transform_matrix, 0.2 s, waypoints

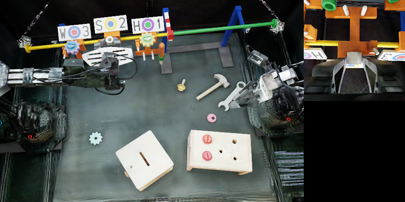R -29 -241 261, -8 77 -63, -56 49 67, 64. L 199 143 299, 85 3 -52, -6 100 -3, 26. Camera -309 23 1003, 37 -1 -93, -6 -100 -2
right matrix: -0.827 -0.556 -0.082 -0.029 -0.404 0.488 0.774 -0.241 -0.390 0.673 -0.628 0.261; gripper: 0.064
left matrix: -0.521 -0.056 0.852 0.199 -0.054 0.998 0.033 0.143 -0.852 -0.029 -0.523 0.299; gripper: 0.026

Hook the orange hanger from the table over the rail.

right matrix: -0.827 -0.556 -0.082 -0.029 -0.405 0.488 0.773 -0.241 -0.390 0.673 -0.629 0.261
left matrix: -0.512 -0.050 0.857 0.200 -0.053 0.998 0.027 0.144 -0.857 -0.031 -0.514 0.294; gripper: 0.000
